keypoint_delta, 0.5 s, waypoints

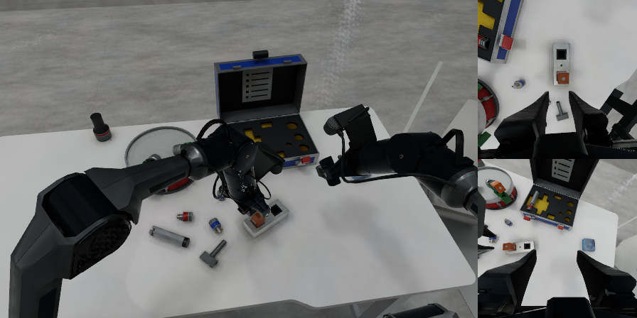R 219 524 445, -22 80 56, 89 -7 45, 72. L 28 621 398, 14 99 9, 63 -2 -78, 35. Camera 723, 1 76 65, 100 -2 0

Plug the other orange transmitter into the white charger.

R459526509503490518481464530 L425482484514498532495493525
